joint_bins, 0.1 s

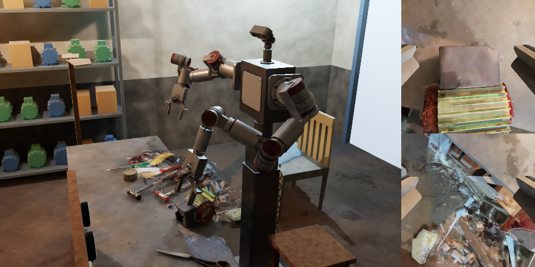R joints 136 -26 -88 -122 85 130 13, 311 -473 167, 28 -1 -96, 61 -77 18, 82. L joints 31 55 -54 -80 -51 98 -56, 541 438 127, 30 -7 -95, 24 -96 15, 82. Camera 943 1736 899, -32 -88 -34, -94 35 0

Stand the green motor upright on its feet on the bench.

128 128 128 128 128 128 128 254 129 128 128 128 129 127 127 253
